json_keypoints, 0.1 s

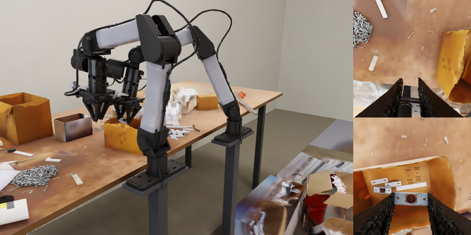R 296 92 105, 6 25 -97, 100 1 6, 50. L 250 248 157, 8 2 -100, 16 -99 -1, 26. Camera -580 854 454, 60 -74 -29, -78 -63 0
{"right": {"points": [289.4, 62.5, 221.3, 261.4, 91.8, 103.1, 331.1, 92.2, 107.3]}, "left": {"points": [240.7, 245.6, 276.1, 253.6, 225.3, 156.3, 246.1, 270.9, 156.7]}}

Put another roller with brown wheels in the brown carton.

{"right": {"points": [288.4, 68.3, 195.3, 254.4, 92.1, 79.0, 311.8, 102.2, 78.9]}, "left": {"points": [240.7, 245.5, 276.1, 253.4, 225.4, 156.2, 245.9, 270.7, 156.6]}}
